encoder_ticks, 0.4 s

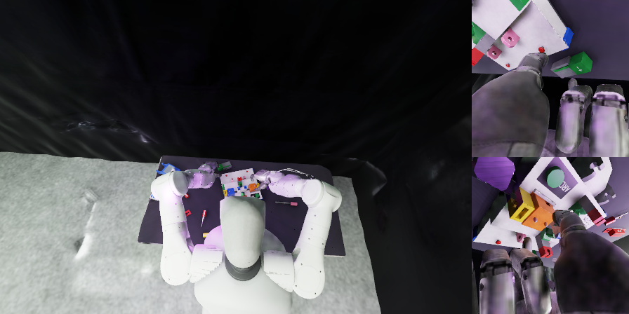R joints 118 -15 -66 85 -52 -20 3, 495 -67 104, -9 25 -97, -95 -30 1, 48, tips -44 -66 202, -40 -122 200, -18 -75 99, 1 -78 91, 19 -87 80. L joints 114 -20 -67 79 -27 -23 -17, 575 169 87, 12 -27 -95, 91 42 0, 49, tips -48 68 199, -47 126 200, -17 75 101, 3 76 93, 21 82 84. Camera -86 36 1324, 53 2 -85, 8 -100 2
3394,1873,1301,3018,1462,1822,2086,48,-44,-66,202,-40,-122,200,-18,-75,99,1,-78,91,19,-87,80,3350,1821,1282,2947,1735,1786,1856,49,-48,68,199,-47,126,200,-17,75,101,3,76,93,21,82,84

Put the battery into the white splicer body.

3394,1873,1301,3018,1462,1822,2086,51,-44,-66,202,-40,-122,200,-18,-75,99,1,-78,91,19,-87,80,3310,1842,1292,2862,1745,1826,1866,52,-48,68,199,-46,125,200,-17,75,101,3,76,93,21,82,84
